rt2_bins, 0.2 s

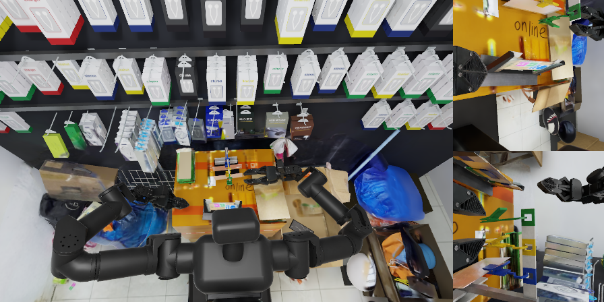R 393 -82 146, 0 96 -26, 100 0 0, 32. L 244 210 155, -4 -76 -65, -100 6 0, 0. Camera -81 25 1275, 48 -1 -88, -1 -100 0

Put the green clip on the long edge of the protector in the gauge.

0 128 128 128 128 128 128 180 128 128 128 128 128 128 255
